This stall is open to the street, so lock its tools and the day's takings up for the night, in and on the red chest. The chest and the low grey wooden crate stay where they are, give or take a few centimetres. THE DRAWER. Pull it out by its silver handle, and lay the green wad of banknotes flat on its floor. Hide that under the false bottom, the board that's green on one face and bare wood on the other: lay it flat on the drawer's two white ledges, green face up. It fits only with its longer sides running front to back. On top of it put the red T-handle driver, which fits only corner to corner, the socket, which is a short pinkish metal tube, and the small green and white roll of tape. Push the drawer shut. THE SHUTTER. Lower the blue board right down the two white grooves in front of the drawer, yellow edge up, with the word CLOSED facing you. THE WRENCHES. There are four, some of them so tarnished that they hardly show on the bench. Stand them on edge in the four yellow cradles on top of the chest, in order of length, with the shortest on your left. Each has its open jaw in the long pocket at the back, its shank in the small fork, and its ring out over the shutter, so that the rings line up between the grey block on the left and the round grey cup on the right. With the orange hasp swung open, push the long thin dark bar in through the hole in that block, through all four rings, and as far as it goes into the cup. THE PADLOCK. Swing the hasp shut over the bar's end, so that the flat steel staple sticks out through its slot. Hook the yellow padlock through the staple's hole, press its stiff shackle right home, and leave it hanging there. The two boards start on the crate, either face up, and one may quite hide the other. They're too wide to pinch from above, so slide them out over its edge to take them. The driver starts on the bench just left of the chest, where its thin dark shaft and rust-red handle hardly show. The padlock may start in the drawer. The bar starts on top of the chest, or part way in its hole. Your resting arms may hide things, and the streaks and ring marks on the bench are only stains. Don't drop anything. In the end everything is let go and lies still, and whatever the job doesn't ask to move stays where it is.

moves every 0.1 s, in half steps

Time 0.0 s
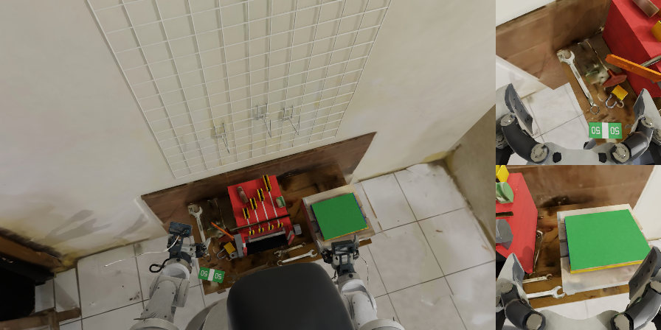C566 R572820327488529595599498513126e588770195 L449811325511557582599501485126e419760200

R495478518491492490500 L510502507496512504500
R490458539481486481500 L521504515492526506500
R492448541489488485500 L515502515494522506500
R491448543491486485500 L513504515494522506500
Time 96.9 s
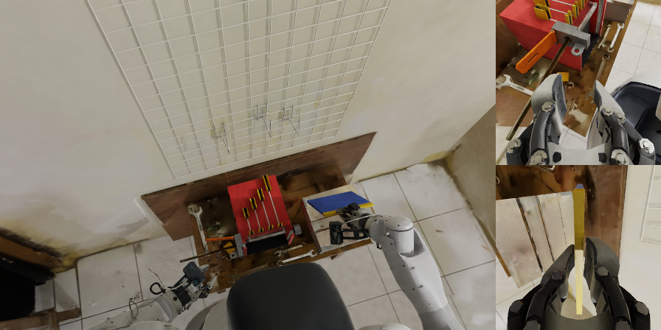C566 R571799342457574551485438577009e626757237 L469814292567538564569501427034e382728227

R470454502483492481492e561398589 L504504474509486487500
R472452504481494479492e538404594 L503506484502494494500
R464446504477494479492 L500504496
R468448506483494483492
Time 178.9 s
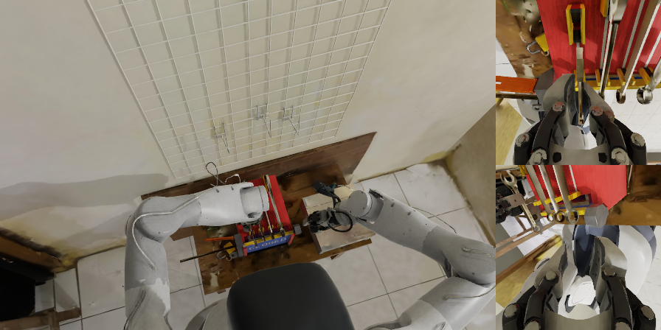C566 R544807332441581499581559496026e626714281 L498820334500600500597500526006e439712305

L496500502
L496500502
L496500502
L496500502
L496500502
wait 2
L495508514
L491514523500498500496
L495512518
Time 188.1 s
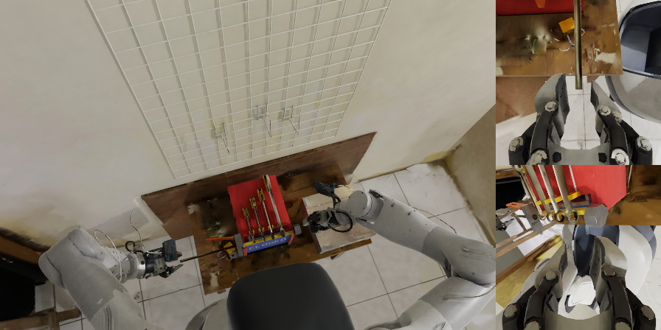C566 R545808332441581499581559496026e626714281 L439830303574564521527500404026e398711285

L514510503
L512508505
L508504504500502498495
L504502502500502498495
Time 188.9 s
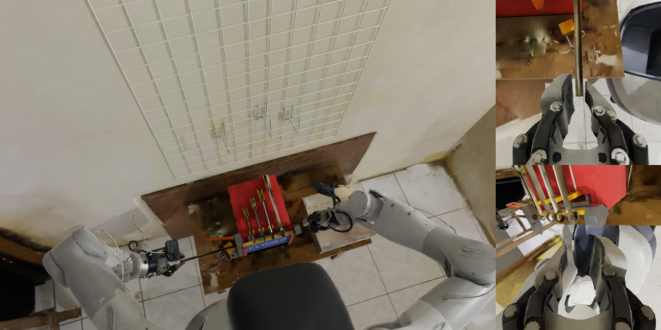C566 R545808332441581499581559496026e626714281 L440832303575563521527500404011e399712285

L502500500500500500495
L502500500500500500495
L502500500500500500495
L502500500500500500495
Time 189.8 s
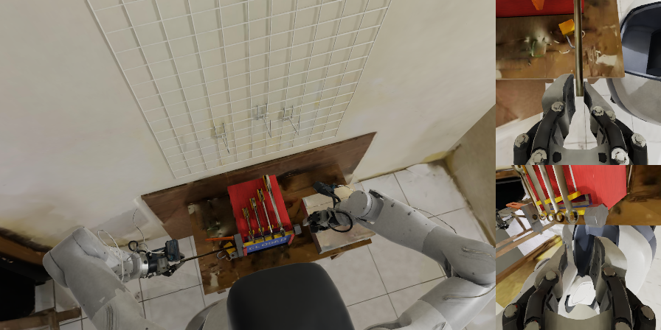C566 R545808332441581499581559496026e626714281 L440832303574564521527500404009e399712285

L502488500498500506500
L502484500498500506500
L500484498498500506500
L498484498498498506500
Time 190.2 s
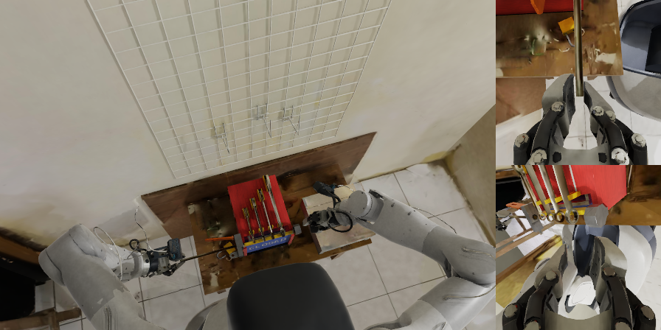C566 R545808332441581499581559496026e626714281 L441830303571567520526501404009e399708286

L498486500498498506500
L504488502
L508490504498500504500
L512494503
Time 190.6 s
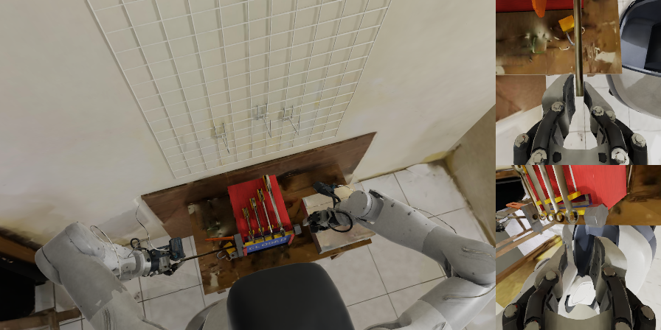C566 R545808332441581499581559496026e626714281 L441828303568570520527500404009e399704286

L516494505
L514498503
L514498505
L516498505
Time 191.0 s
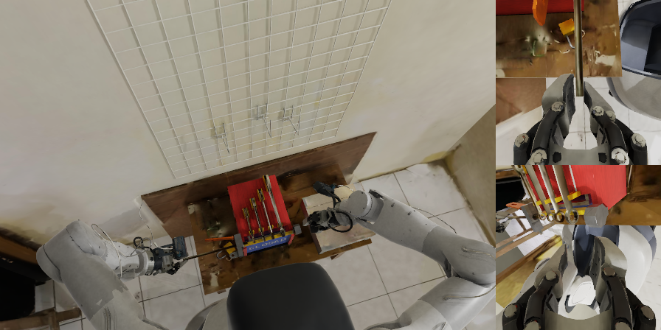C566 R545808332441581499581559496026e626714281 L444827304568571519527500404009e400703287

L516498503
L516498505
L516498505
L514498505
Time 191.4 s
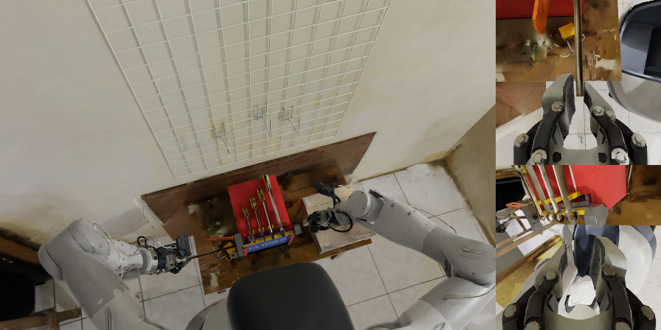C566 R545808332441581499581559496026e626714281 L446827305568571519527500404009e401703288

L514498505
L516498505
L516498503e496504496
L516498503e496504496
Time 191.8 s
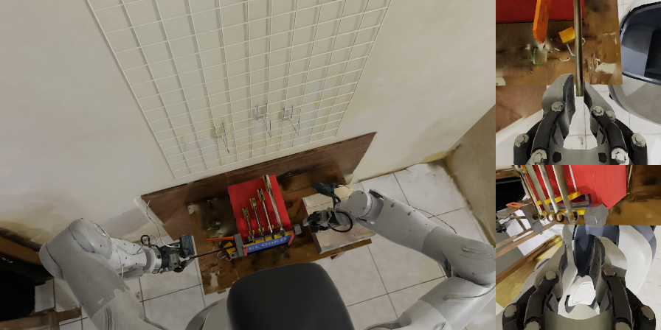C566 R545808332441581499581559496026e626714281 L449827306568571519527501404009e401703288

L514498505
L514498503
L516500503
L516500503
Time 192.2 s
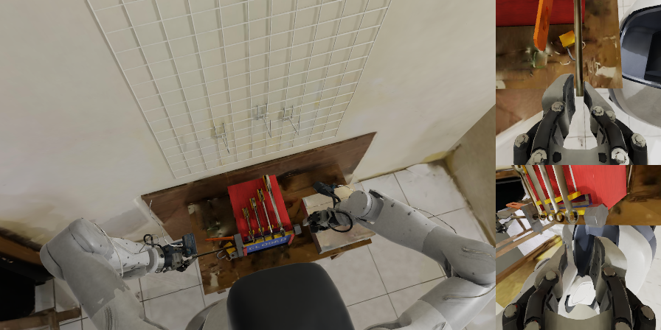C566 R545808332441581499581559496026e626714281 L451827306568571519527500404009e401703288

L516498503
L514498503
L516498503
L516498505
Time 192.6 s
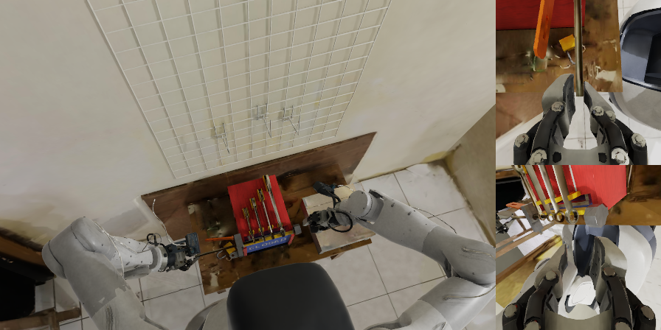C566 R545808332441581499581559496026e626714281 L454827307568571519527500404009e402703289

L516498503
L516500503
L516500503
L516498503
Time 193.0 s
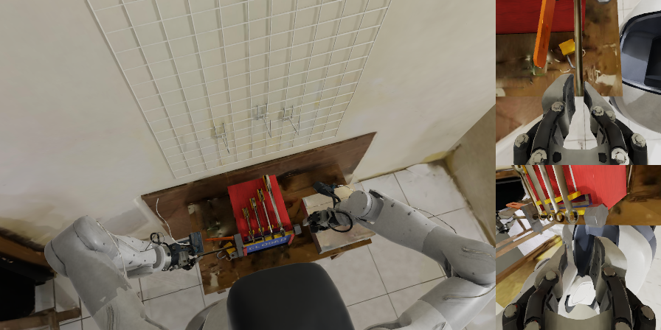C566 R545808332441581499581559496026e626714281 L457827308568571519527500404009e403704290

L516498503
L514498503
L516498505
L516500503
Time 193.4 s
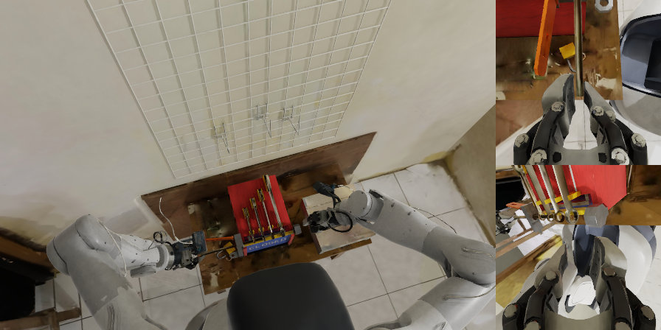C566 R545808332441581499581559496026e626714281 L459827309568571519527500404009e404704291

L516500503
L514500503
L516498503
L516498503
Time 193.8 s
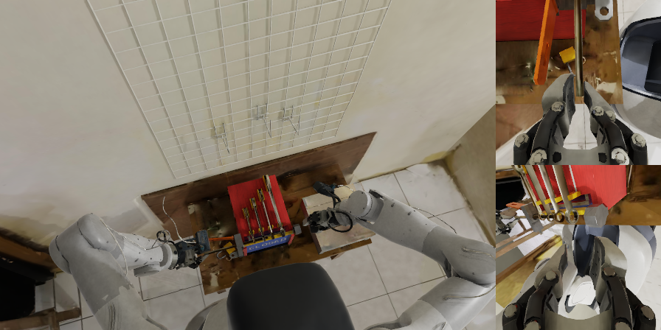C566 R545808332441581499581559496026e626714281 L462827309568571519527500404009e405704291

L516498503
L516498505e498506498
L516498503e496506498
L514498503
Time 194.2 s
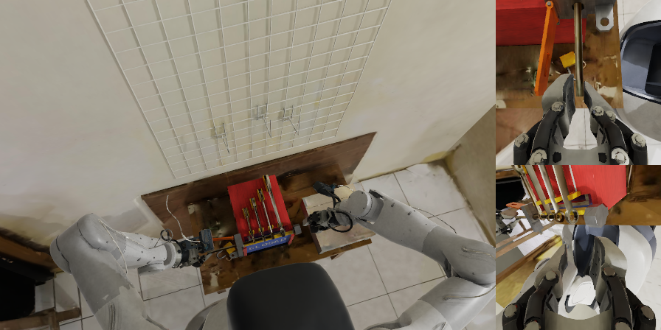C566 R545808332441581499581559496026e626714281 L464827310568571519527501404009e405705291

L514500501
L514500503
L516498503
L516498503
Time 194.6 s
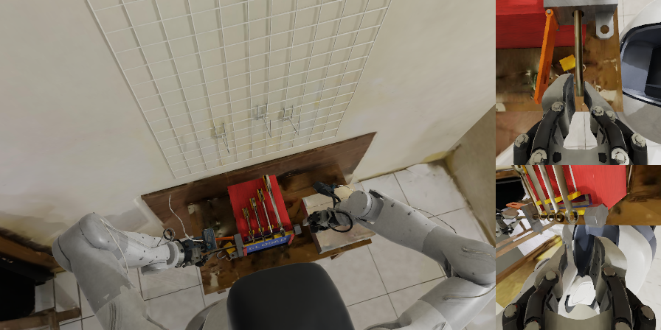C566 R545808332441581499581559496026e626714281 L467827311568571519527500404009e406705292

L516498503
L516498503
L516498503
L516500503
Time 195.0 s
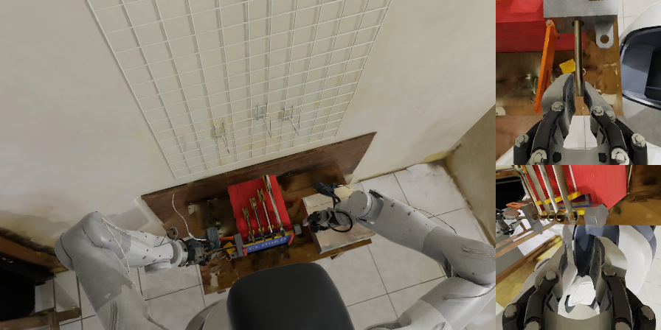C566 R545808332441581499581559496026e626714281 L469827311568571519527500404009e407705293

L516500503
L516500505
L514498505
L514498503
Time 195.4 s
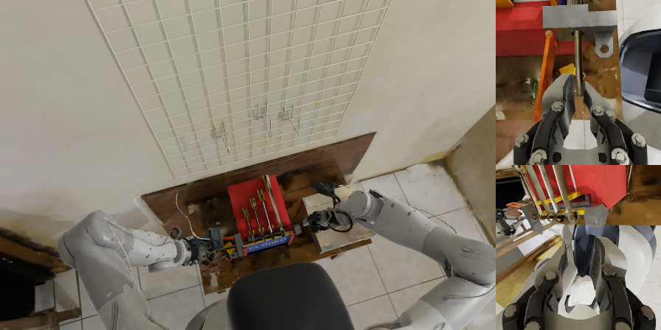C566 R545808332441581499581559496026e626714281 L472827312568571519527500404009e408706294

L514500503
L516498503
L516498503
L516498505
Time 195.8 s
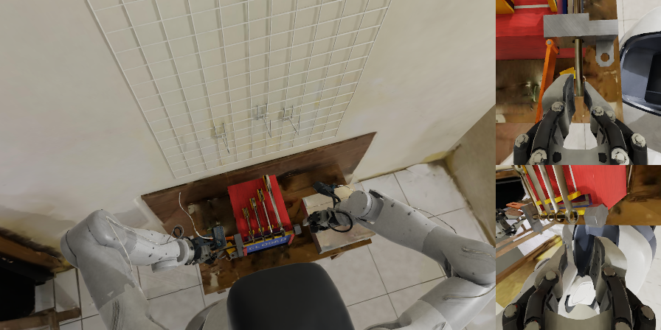C566 R545808332441581499581559496026e626714281 L474827313568571519527500404009e409706294

L516500503
L516500503
L514500505e498506498
L514498505e498506498
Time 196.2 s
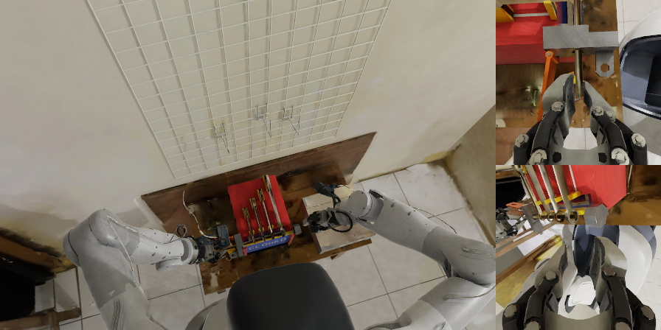C566 R545808332441581499581559496026e626714281 L477827313568571519527500404009e410707295

L514498503
L514498503
L514500503
L510498503
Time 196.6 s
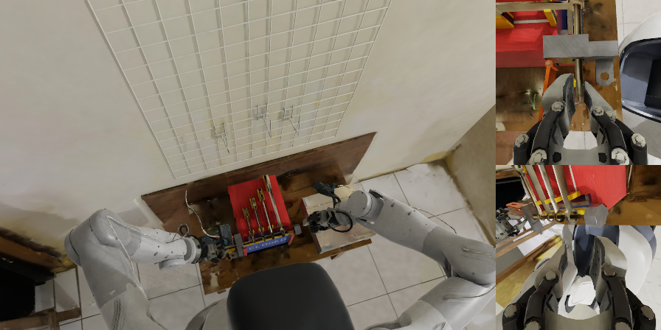C566 R545808332441581499581559496026e626714281 L479827314568571519527500404009e410708295

L504500502
hold
hold
L502498500500500498514
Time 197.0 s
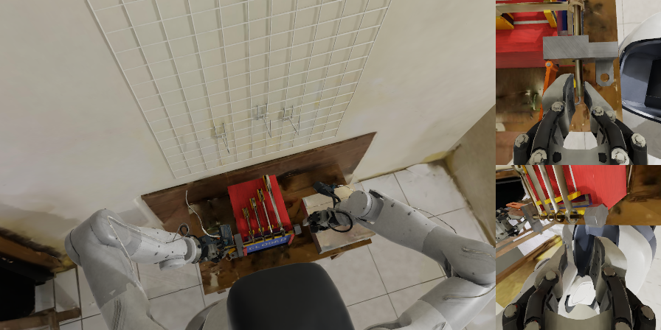C566 R545808332441581499581559496026e626714281 L480827314568571519527500404010e411708295

L502498500500500498508
hold
hold
hold
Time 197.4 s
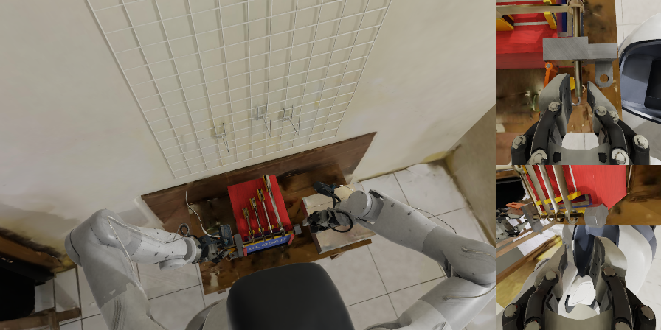C566 R545808332441581499581559496026e626714281 L480827314569570519527500404017e411708295

hold
L486502499502500498500
L472504494502500494500
L457508491502500494500
L457508491502498494500
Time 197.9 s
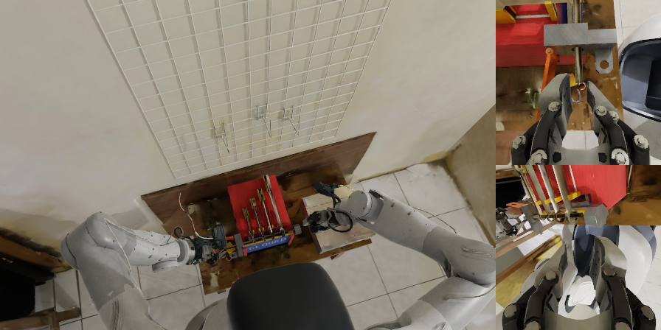C566 R545808332441581499581559496026e626714281 L475827313572566520527500404017e408709293

L474506496500498498484
L488504497498500500484
L498502500500500500493
L498500500
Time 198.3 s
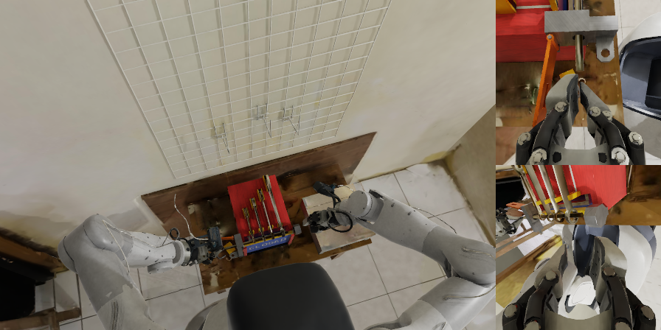C566 R545808332441581499581559496026e626714281 L473828312572566520527500404000e407709292

hold
hold
L508502504
L520502507
L526502506
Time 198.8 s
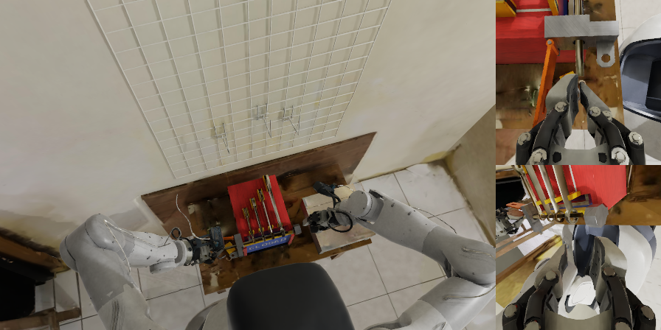C566 R545808332441581499581559496026e626714281 L474828313572566521527500404000e407710293

L522502507
L516502505
L510502503
L510502503
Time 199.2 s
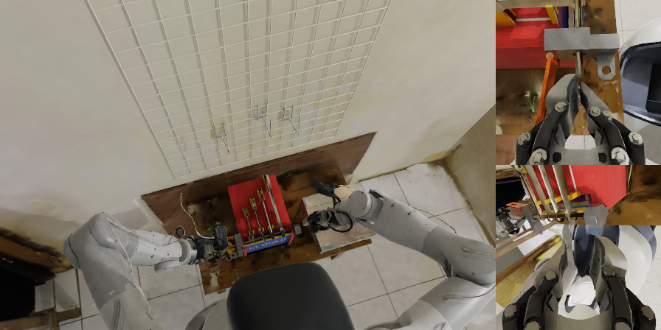C566 R545808332441581499581559496026e626714281 L478828314572566520527500404000e409711294

L512504503e498508498
L516502505e500508498
L514500505
L506500502
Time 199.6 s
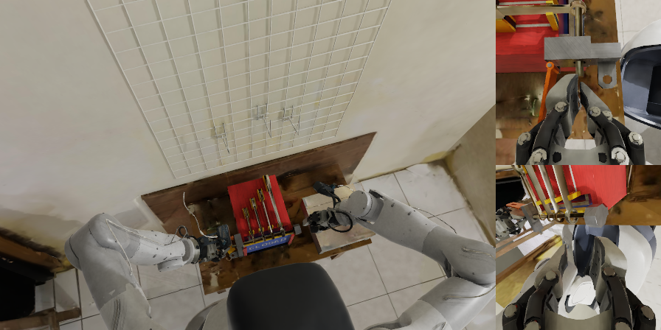C566 R545808332441581499581559496026e626714281 L480828315572566521527500404000e409712294

hold
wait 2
L504502500
L508502502
L510500503
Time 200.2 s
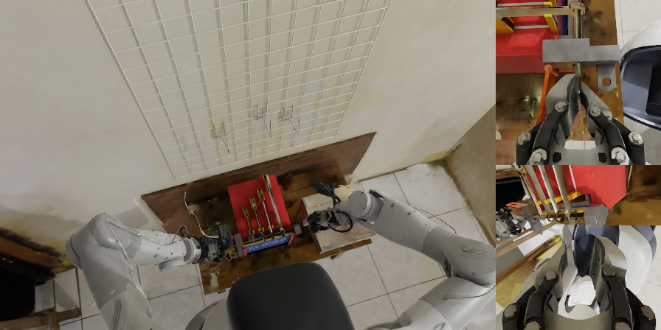C566 R545808332441581499581559496026e626714281 L481828315572566520527500404000e409712294

L510500503
L510500503
L510500503
L510502503
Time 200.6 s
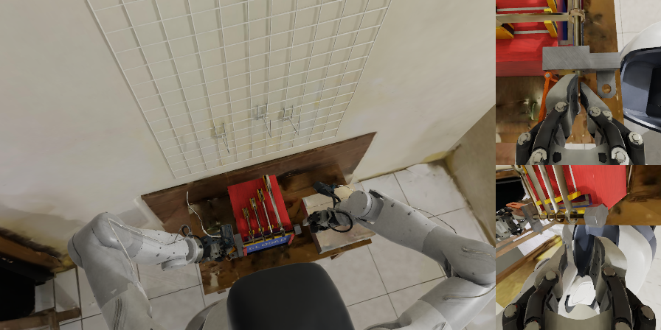C566 R545808332441581499581559496026e626714281 L483828315572566520527500404000e410712295

L508502504
L508500504
L510500505
L510498503
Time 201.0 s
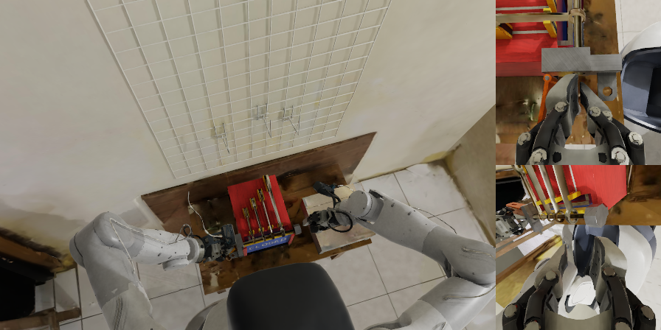C566 R545808332441581499581559496026e626714281 L484829315572567520527500404000e411712295

L508496504
L500500500500500500500
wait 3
L486480497500500502500
L472462494500502504500
L454442505497500516500
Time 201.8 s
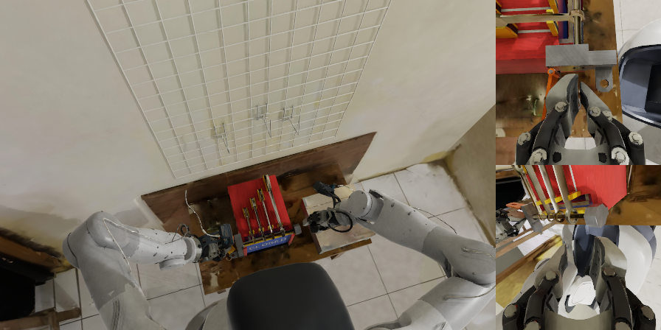C566 R545808332441581499581559496026e626714281 L480825314569569519527500404000e409707294

L447432515492500529500
L450450539494500526500
L451478555495500522500e496462492
L447498559495500522500e500484498
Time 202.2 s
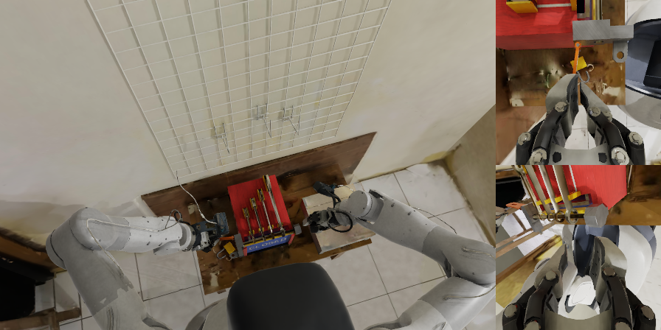C566 R545808332441581499581559496026e626714281 L469818321555582514527499404000e407695292

L469496546501498512500
L476514535501500510500
L476534527497500510500
L482534503498500508500
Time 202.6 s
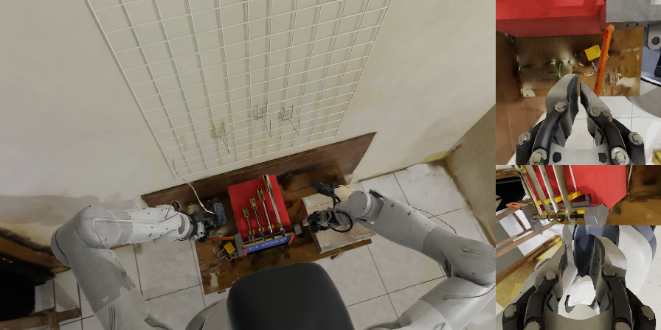C566 R545808332441581499581559496026e626714281 L465820328550586514527500404000e409695294

L494528470
L503516442
L504506432
L514502429e475504483
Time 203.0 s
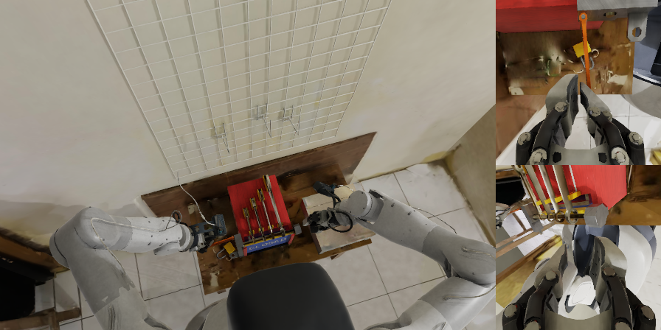C566 R545808332441581499581559496026e626714281 L465824318548586514527501404000e408697293

L524500432e479510485
L541500441
L549500447
L532500466
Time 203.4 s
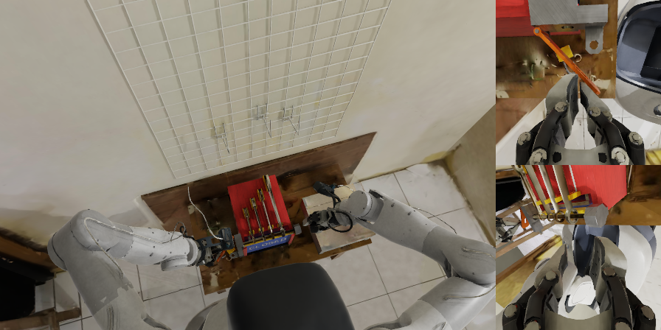C566 R545808332441581499581559496026e626714281 L472824308548586514527501404000e407699292

L533500474
L535500482
L543498477
L525500484
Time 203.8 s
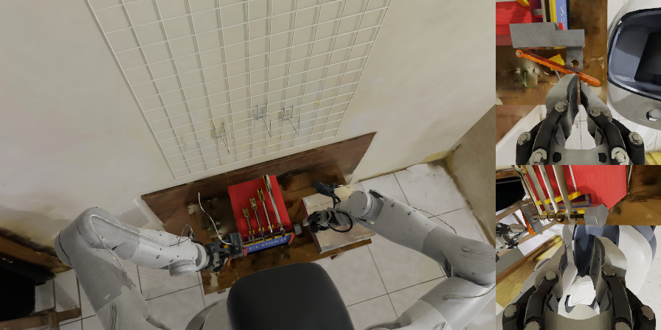C566 R545808332441581499581559496026e626714281 L478824305548586514527501404000e409700294

L519500491e500510502
L520500495e502512502
L522498495
L516500495
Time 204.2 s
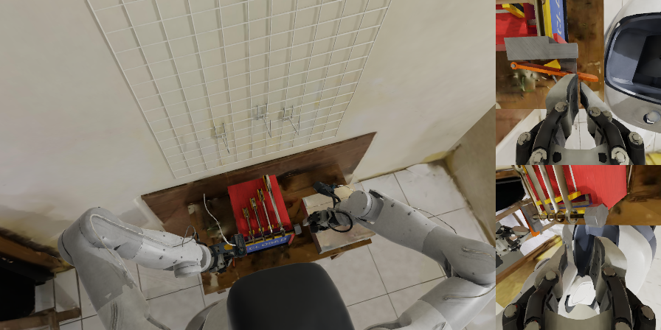C566 R545808332441581499581559496026e626714281 L482824303548586514527500404000e410702295

L516500495
L516500497
L516500497
L516500497
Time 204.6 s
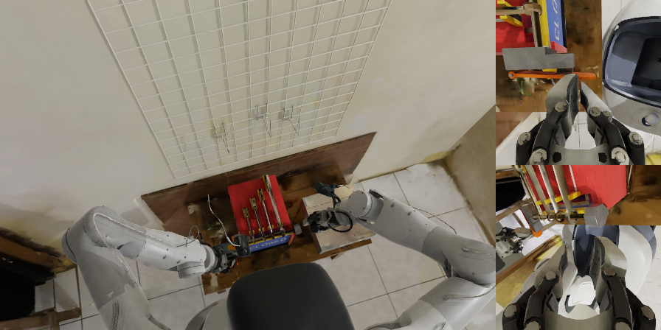C566 R545808332441581499581559496026e626714281 L485824303548586514527500404000e411703296

L510500497
L504500498
hold
hold
L484494499494484496500
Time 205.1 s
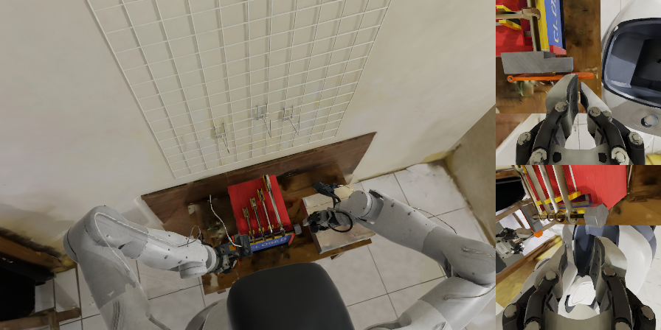C566 R545808332441581499581559496026e626714281 L485823303549586514529499404000e410703295

L468486498486470493500
L462482500483464491500
L464482502485464491500
L466488504485464491540
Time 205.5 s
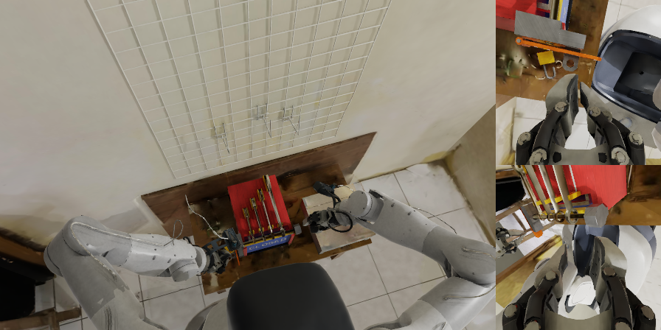C566 R545808332441581499581559496026e626714281 L479821302549585516548488413000e402702289

L468492506483464491540
L470494508483464491540
L473496510485464491533e459514456
L473498512485464491520e461516456
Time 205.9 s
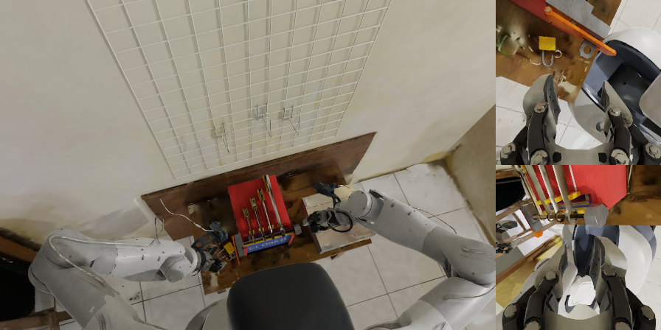C566 R545808332441581499581559496026e626714281 L473820304550584519570474433056e394703281

L471498512485464491510
L473498516486464493500
L473498516486464493500
L477498517486464493500
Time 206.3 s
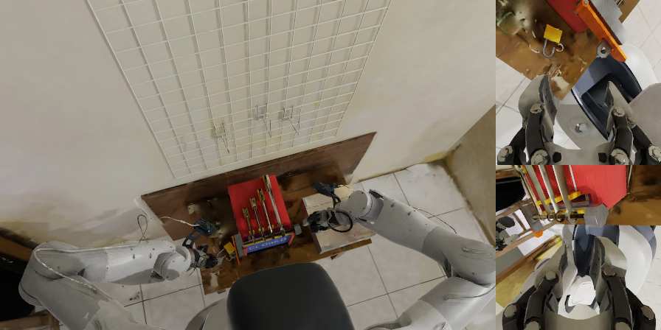C566 R545808332441581499581559496026e626714281 L468819306550584522582463457062e389705275

L477500515485464491500
L483502515485466491500
L485502515486464493500
L487504517486464493500e489518479
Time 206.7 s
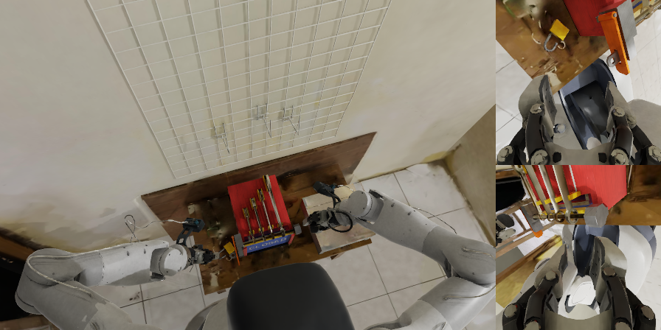C566 R545808332441581499581559496026e626714281 L466819308549584525587454484062e387707271

L487508515486464493500e489520479
L487512515486464493500
L489512515486464493500
L487516515486464493500
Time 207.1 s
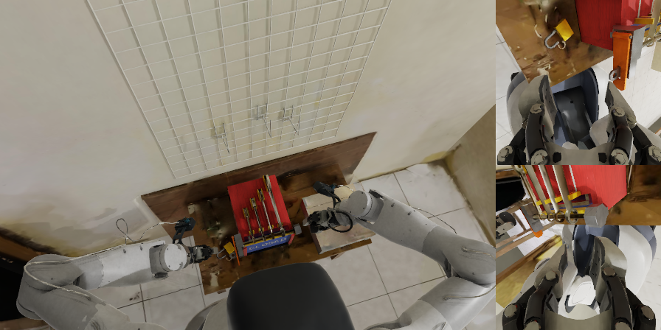C566 R545808332441581499581559496026e626714281 L464821310547584527586449509062e386710269

L487518513486464493500
L489520513486464493500
L493520512486466493500
L495520510486466493500
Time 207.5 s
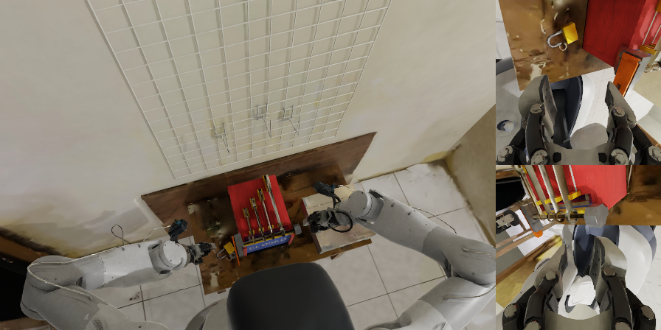C566 R545808332441581499581559496026e626714281 L463825313544585529575447539062e387714269

L495520510486466493500
L494522508486466493500e500526492
L496522508486464493500e502528492
L496524506486464493500
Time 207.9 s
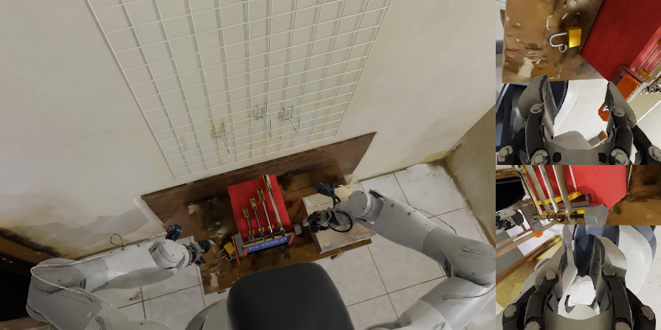C566 R545808332441581499581559496026e626714281 L462829314541586530559449563062e387718269

L498526508486466493500
L500528508485464491500
L500530508486464493500
L500532506486466493500
